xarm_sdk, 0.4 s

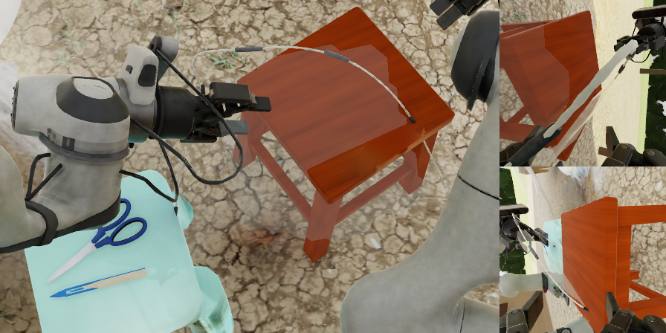R 475 -481 405, -23 87 -44, 10 -42 -90, 72. L 410 -144 408, -15 -89 -43, -8 -42 90, 73. Camera -53 36 1432, 35 -13 -93, -35 -94 0
right.set_servo_cartesian([474.8, -480.8, 404.8, -115.9, 0.6, 14.8])
right.set_gripper_position(698)
left.set_servo_cartesian([409.7, -143.6, 407.8, 115.5, -0.4, -9.6])
left.set_gripper_position(704)

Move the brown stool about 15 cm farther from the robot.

finish()
